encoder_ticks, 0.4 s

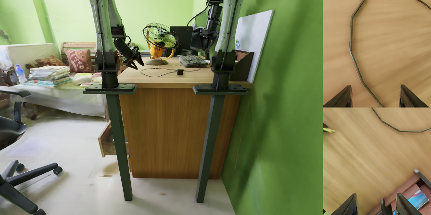R joints -4 89 77 -72 -7 -51, 293 -227 148, 11 12 -99, 74 -67 0, 40. L joints 4 89 41 -17 34 5, 316 160 43, 38 -53 -76, -25 -85 47, 49. Camera -596 -1 206, 90 2 -44, 3 -100 0
2005,3062,2919,1233,1963,1467,40,2095,3063,2509,1851,2433,2105,49

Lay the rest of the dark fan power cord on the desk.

2005,3062,2919,1233,1963,1467,40,2224,2917,2680,1454,2488,2264,50
